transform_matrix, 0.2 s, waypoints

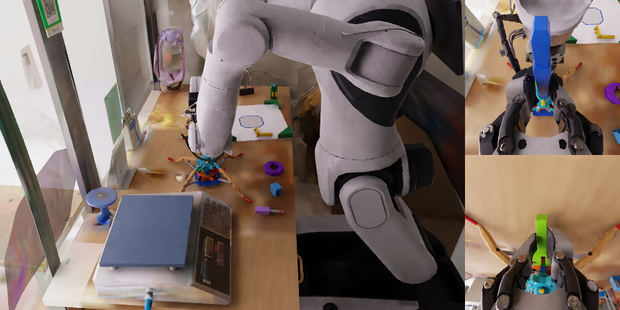R 417 -99 31, 5 2 -100, -98 -17 -6, 14. L 401 -17 169, 18 -85 -49, -98 -20 -1, 15. Camera 245 1013 825, 6 -81 -58, -100 -7 0
right matrix: 0.170 -0.984 0.054 0.417 -0.985 -0.169 0.017 -0.099 -0.007 -0.056 -0.998 0.031; gripper: 0.014
left matrix: 0.092 -0.980 0.179 0.401 -0.483 -0.201 -0.852 -0.017 0.871 -0.008 -0.491 0.169; gripper: 0.015

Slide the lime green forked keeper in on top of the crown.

right matrix: 0.180 -0.983 0.042 0.410 -0.982 -0.177 0.069 -0.071 -0.061 -0.053 -0.997 0.034; gripper: 0.000
left matrix: 0.100 -0.981 0.166 0.397 -0.489 -0.194 -0.851 -0.017 0.867 0.004 -0.499 0.166; gripper: 0.000
